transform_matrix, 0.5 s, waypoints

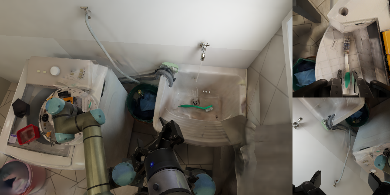R 168 19 915, 68 35 -64, -65 68 -32, 88. L 285 492 446, 10 7 -99, -1 100 6, 21. Camera 85 -52 1413, 34 18 -92, 13 -98 -14
right matrix: -0.322 -0.654 0.685 0.168 -0.640 0.684 0.351 0.019 -0.698 -0.325 -0.639 0.915; gripper: 0.088
left matrix: -0.995 -0.007 0.100 0.285 -0.001 0.998 0.065 0.492 -0.100 0.065 -0.993 0.446; gripper: 0.021

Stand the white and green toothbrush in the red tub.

right matrix: -0.322 -0.654 0.684 0.168 -0.640 0.683 0.352 0.019 -0.698 -0.324 -0.639 0.915
left matrix: -0.995 -0.007 0.100 0.292 -0.001 0.998 0.068 0.493 -0.101 0.067 -0.993 0.444
